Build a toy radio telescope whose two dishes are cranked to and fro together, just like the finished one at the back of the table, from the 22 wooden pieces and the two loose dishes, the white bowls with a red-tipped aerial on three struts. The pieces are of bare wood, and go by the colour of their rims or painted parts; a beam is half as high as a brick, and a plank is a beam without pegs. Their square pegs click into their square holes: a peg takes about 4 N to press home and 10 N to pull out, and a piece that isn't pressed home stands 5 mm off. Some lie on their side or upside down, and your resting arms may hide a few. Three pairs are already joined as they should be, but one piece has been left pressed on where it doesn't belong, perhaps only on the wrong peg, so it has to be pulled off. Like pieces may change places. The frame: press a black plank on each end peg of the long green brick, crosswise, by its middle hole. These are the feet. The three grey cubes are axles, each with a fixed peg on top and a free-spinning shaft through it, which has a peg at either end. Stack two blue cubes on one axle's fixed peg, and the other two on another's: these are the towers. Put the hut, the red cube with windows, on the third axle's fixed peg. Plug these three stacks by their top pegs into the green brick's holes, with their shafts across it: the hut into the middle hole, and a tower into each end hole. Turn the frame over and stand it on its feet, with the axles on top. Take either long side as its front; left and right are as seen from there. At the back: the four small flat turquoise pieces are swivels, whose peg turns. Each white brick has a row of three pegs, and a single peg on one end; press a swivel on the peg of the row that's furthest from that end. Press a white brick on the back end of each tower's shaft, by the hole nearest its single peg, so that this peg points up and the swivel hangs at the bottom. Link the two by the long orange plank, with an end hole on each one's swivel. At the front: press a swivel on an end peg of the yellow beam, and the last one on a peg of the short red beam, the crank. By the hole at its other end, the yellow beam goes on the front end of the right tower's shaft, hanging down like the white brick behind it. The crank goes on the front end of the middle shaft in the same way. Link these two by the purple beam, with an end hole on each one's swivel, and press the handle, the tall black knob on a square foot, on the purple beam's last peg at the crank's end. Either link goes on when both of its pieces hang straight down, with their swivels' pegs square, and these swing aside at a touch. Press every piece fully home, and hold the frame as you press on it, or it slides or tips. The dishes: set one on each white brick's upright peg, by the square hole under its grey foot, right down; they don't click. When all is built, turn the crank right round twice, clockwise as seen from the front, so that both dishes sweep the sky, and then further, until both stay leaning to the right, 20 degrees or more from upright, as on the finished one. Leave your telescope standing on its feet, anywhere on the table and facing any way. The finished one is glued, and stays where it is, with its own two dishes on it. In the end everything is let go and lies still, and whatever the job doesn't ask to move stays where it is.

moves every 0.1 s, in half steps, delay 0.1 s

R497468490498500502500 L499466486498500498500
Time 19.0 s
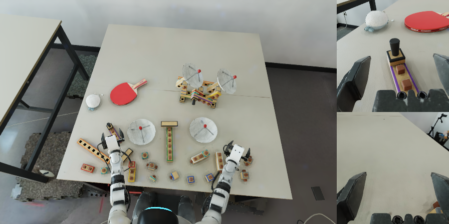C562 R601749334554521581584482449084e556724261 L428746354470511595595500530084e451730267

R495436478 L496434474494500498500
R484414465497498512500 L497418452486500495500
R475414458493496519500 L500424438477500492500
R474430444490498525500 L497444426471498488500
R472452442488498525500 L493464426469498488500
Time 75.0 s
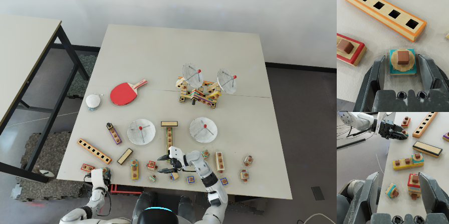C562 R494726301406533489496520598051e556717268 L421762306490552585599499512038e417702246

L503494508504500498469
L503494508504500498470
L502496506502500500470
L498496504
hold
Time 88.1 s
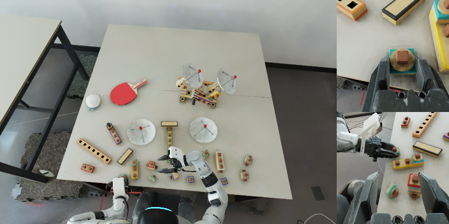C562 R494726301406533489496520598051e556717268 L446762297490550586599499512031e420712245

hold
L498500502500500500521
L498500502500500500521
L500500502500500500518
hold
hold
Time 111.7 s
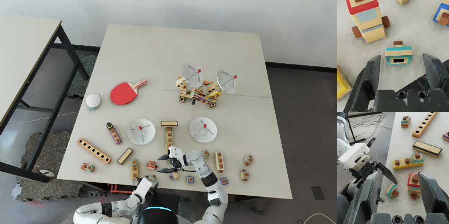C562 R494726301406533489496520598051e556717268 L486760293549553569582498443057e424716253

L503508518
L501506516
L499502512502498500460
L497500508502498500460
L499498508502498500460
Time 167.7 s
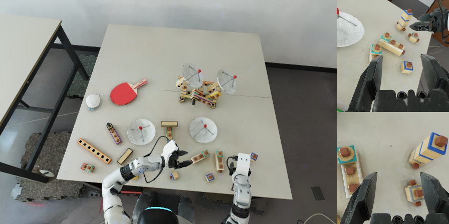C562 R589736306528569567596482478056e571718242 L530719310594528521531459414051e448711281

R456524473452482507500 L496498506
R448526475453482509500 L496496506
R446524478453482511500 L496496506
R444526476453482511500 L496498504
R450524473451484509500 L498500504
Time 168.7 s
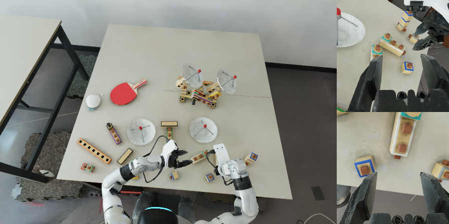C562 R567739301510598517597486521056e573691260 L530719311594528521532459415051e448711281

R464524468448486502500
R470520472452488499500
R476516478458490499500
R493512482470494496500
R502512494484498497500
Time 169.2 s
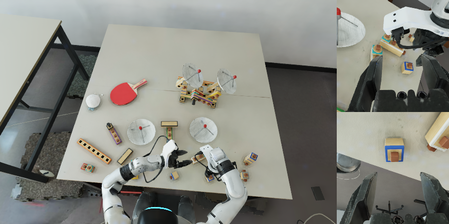C562 R557743295507598483593500537056e563684271 L530719311594528521532459415051e448711281

R504514500494502498500
R498514506498502498500
R496514504e485492511
R496512506500500498500e483488511
R494512504498502502500
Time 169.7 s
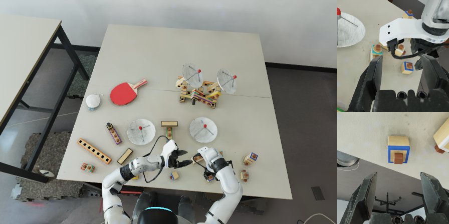C562 R557747294509597476592501540056e560685274 L530719311594528521532459415051e448711281

R496516502
R498508506
R501502508
R499496510e490490505
R499496510e490490505
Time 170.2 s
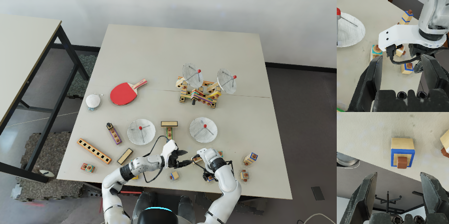C562 R557749293508596474592503540056e558685275 L530719311594528521532459415051e448711281

R499496510
R501498508
R499496508
R500496506
R500498504
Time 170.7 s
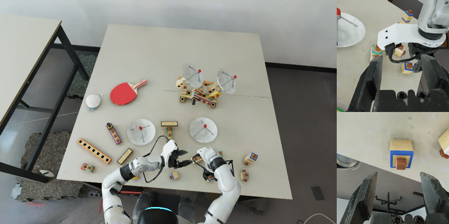C562 R557749294508597475592503539056e558684275 L530719311594528521532459415051e448711281

hold
hold
hold
hold
R502518498
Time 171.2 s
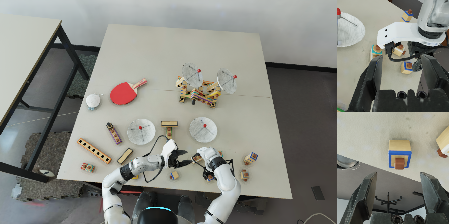C562 R557749294508597475592502539056e557684276 L530719311594528521532459415051e448711281

R502534494498500500500
R502536494
R502530496
R504526498
R504524496
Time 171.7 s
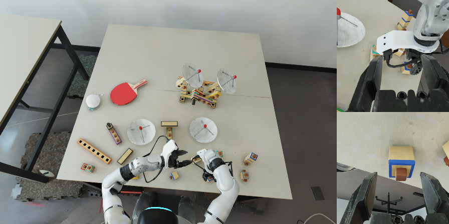C562 R557755293508596474592503539056e557687276 L530719311594528521532459415051e448711281

R502520498
R502514498
R502514498
R502516496498502500500
R502518494
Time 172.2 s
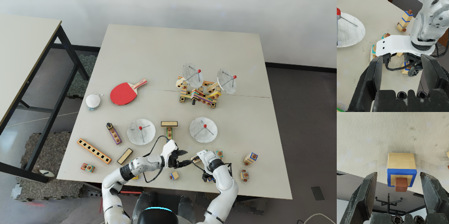C562 R557759293508596474592503539056e557690276 L530719311594528521532459415051e448711281

R504514496
R504508496500500498460
R504504498500500498460
R502504496498500500460
R500504496498500500469
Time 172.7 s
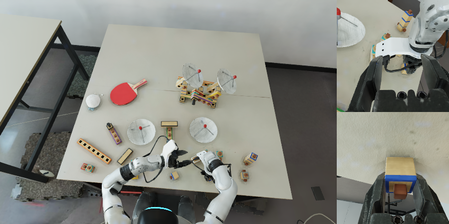C562 R558760293508596475592502538031e557691276 L530719311594528521532459415051e448711281

R502504496498500500469
R502502496498500500469
R502502496
R502502496
R502502496
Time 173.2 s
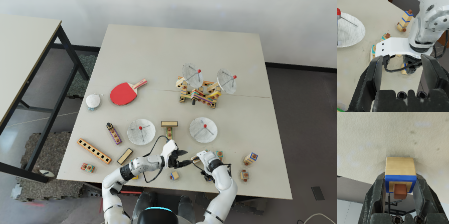C562 R558760293508596474592503538031e557691276 L530719311594528521532459415051e448711281

R502502496
R502502496
R502502496
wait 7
R504474498500498500490
R508448497500496500490
R526426502500480500490
R543420507502466500490
R559434506502458498490
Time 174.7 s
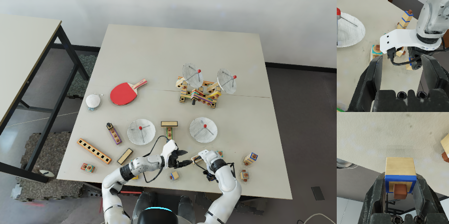C562 R560752292508596474590504543031e559685274 L530719311594528521532459415051e448711281

R559450508502454498490
R563464508500454498490
R561468510502454498490
R561472512502452500490
R561472512502452500490
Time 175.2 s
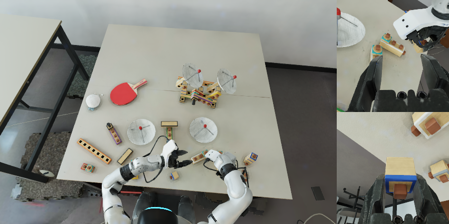C562 R573742292515596478572504569031e564676268 L530719311594528521532459415051e448711281

R561476514502452498490
R561480514504454498490
R561484516504454500490
R559486518504454500490
R561492518504454500490e521520479
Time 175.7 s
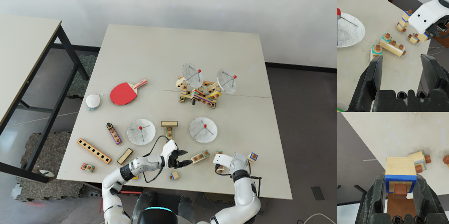C562 R587739293520597484546505589031e568675262 L530719311594528521532459415051e448711281

R561494516504454500490e519524483
R561496520508454499490
R550492529510456499490
R537494520508470499490
R525502518506478500490
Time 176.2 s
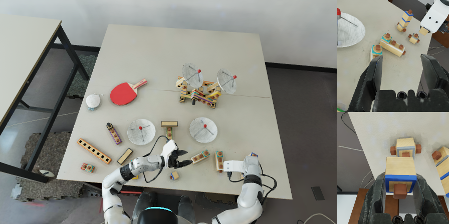C562 R599741293523597490516506599031e571680260 L530719311594528521532459415051e448711281

R519510517506484502490
R517512515506486502490
R517506515508490499490
R511502515508492501490
R509500513508496501490
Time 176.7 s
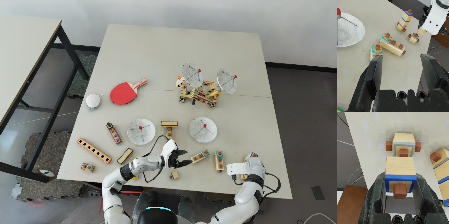C562 R604745294524597493503507600031e571685262 L530719311594528521532459415051e448711281

R505498514508500501490
R503500512508500499490
R501502510506502500490
R501502508
R504502506
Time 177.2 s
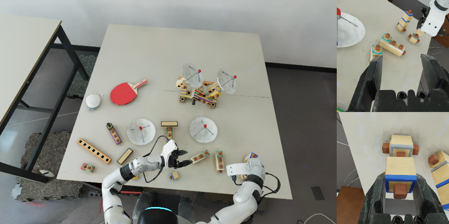C562 R604746295524597495501505600031e571687263 L530719311594528521532459415051e448711281

R505500508506502500490
R505496510506502500490
R503494510506502500490
R503492510506502500490
R503492510506502500490
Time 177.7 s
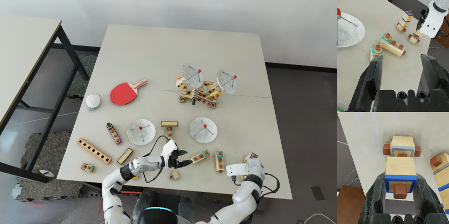C562 R604748295524597494501506600031e571688263 L530719311594528521532459415051e448711281

R503492508506502500490
R503492508
R500496506
hold
hold
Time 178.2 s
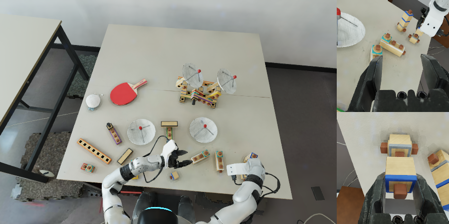C562 R605747295524597496502504600031e571688263 L530719311594528521532459415051e448711281

R500500502502502498490
R502500502504502496490
R502504498
R504506494
R502506498
R502506496
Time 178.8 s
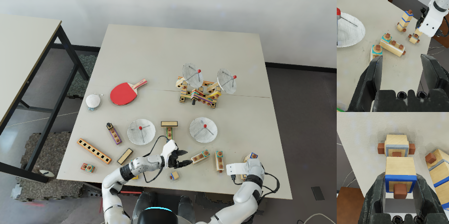C562 R604747296525597498503501600031e571687263 L530719311594528521532459415051e448711281

R502506498
R502506498
R502504498
hold
hold
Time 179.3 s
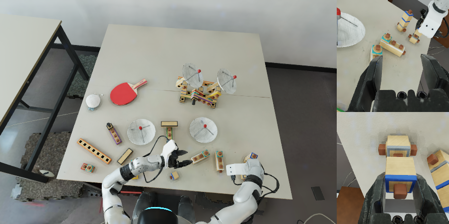C562 R605748296525597498503501600031e571688263 L530719311594528521532459415051e448711281

hold
R502502498
hold
R502504498
R502506498
R502506500
R500506502
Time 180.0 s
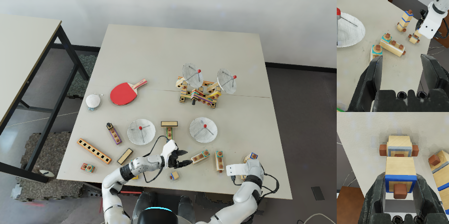C562 R605749295526597497503502600031e571688263 L530719311594528521532459415051e448711281

R500504502
hold
hold
R496500502
R496500502
hold
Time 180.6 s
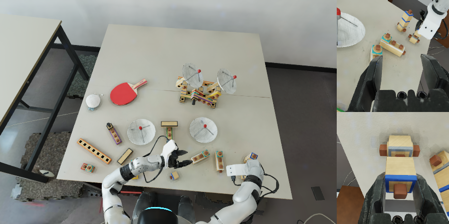C562 R605749295526596497503502600031e571689263 L530719311594528521532459415051e448711281

hold
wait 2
R502500502
R502502502
hold
R498504500
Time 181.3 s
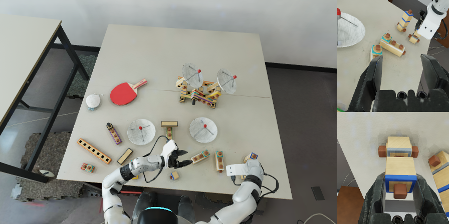C562 R605750296526596498503501600031e571689263 L530719311594528521532459415051e448711281

R498506500
R498506500
R500504500
hold
hold
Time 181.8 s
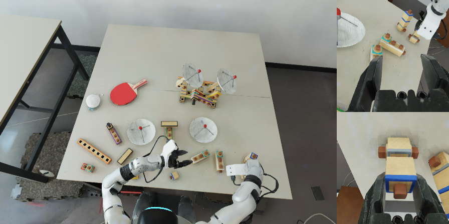C562 R605750296526596498503502600031e571689263 L530719311594528521532459415051e448711281

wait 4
R498506498
R498512498498500500490
R498512498
R500512496
R498514496
R498514496
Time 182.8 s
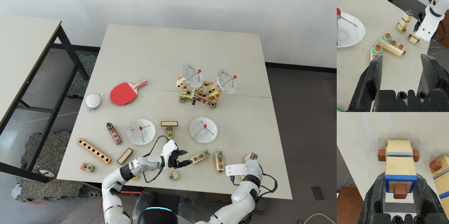C562 R605752296526597497503502600031e570691264 L530719311594528521532459415051e448711281

R500510496
R498508496
R498508496
R498510494
R498510496
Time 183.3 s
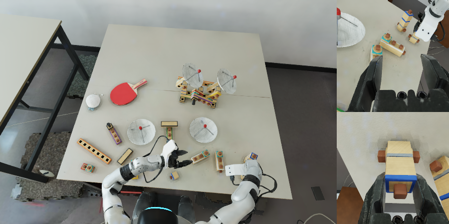C562 R605752296526597497504502600031e570691264 L530719311594528521532459415051e448711281

R498508496
R500508496
R498508496
R498508496
R498508496
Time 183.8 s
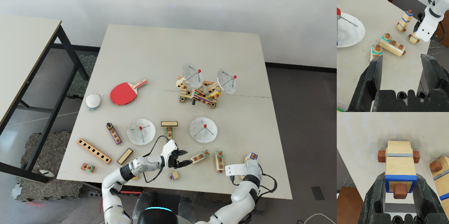C562 R605752296526597497504502600031e570691264 L530719311594528521532459415051e448711281

R498508496
R498508496
R498508496
R498508496498498502521
R498508496498498502521
R500508494496498502517
hold
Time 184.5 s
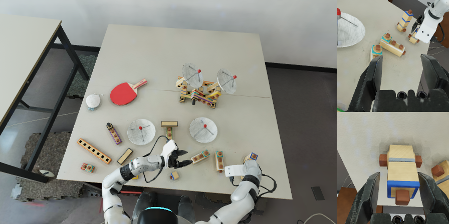C562 R604754295525597497502503600049e570692264 L530719311594528521532459415051e448711281

R502496500
hold
hold
R498476500500502498500 L472502504500494502500
R494452502 L446504508502486506500
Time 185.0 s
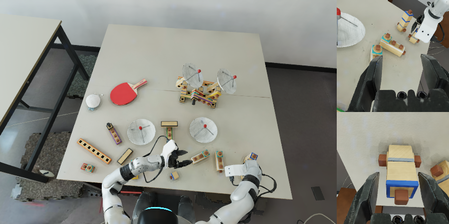C562 R604753296524597497503502600050e570691264 L529719311593528522532459415051e447711280

R472444500500498498500 L430500509504482506500
R453452493498494498500 L432496507504484506500
R459474489496494498500 L456496503502490502500
R445488492492490499500 L464494502502492500500
R436484496494488498500 L460496505502490502500
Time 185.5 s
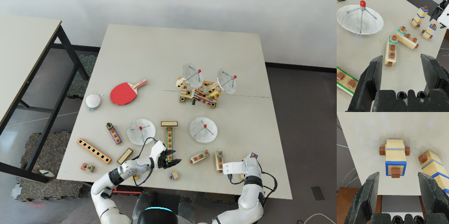C562 R598741296525597500502500600050e572679259 L516720313589532533544462418051e437711275

R426478499498488500500 L452498507502488504500
R420492497498486500507 L454496505504488504500
R416502498498484498507 L452498507504486502500e474502472
R416506500498484498500 L452498507504488502500e476502472
R414504502500484498500e495500510 L451496511504488504500
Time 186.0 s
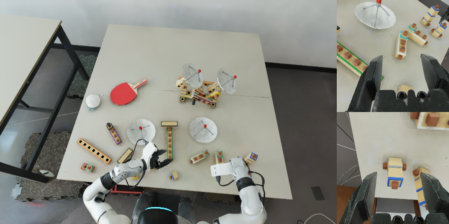C562 R583739295525597500494502600057e572674256 L506721314585534541552464422051e431709270

R412504504500484500500e493502517 L447498512504488506500
R410500508502482500500 L450498507504488506500
R410500508502482500500 L452498507504488504500
R410502506502484502500 L450498507504488504500
R412502504502486502500 L451500509504488504500
